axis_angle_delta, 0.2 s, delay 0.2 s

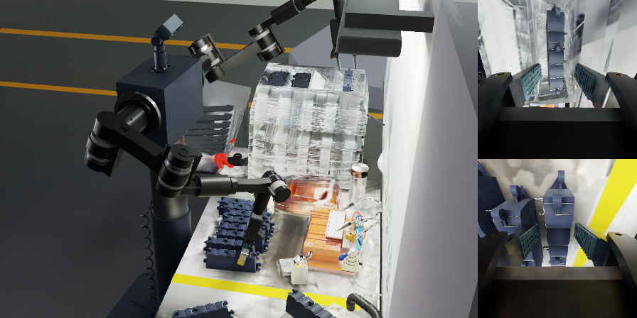R 407 -150 58, -26 -6 -97, 21 -98 0, 57. L 592 605 536, 16 17 -97, 97 16 19, 54. Base. Head 8 45. Camera 990 -1756 1425, -30 82 -49, 94 35 0

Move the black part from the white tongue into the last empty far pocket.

right position: -0.4 -0.1 -0.6; rotation: -0.04 0.01 -1.00 0.5; gripper: 5.1
left position: 0.0 0.0 0.0; gripper: 5.6
base: 0.0 0.0 0.0
head: -0.1 -0.1
